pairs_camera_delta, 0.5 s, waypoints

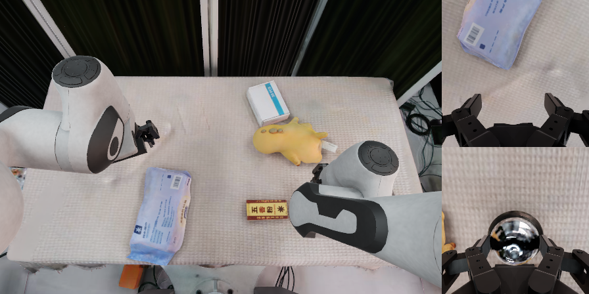R 260 138 803, -3 37 93, 1 93 -37, 66. L -222 5 740, -2 36 93, -94 31 -14, 85. Camera 845, 2 -36 -93

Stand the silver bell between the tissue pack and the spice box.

R: position x=-86 y=-20 z=-95 rotation rx=+0.5 ry=+0.5 rz=+0.3 grip=-40 | L: position x=+1 y=-1 z=+2 grip=+1
